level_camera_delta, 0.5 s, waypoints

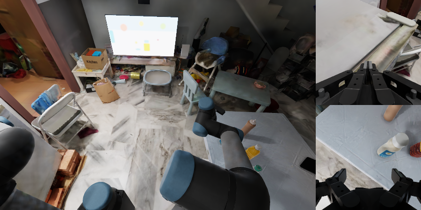R 384 747 524, 43 89 13, 55 -14 -82, 85. L -988 645 390, -55 67 50, 68 0 74, 1. Camera 1678, 2 72 69, 100 -3 0

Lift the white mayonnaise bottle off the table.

R544539500523519463500 L501504500500500499499
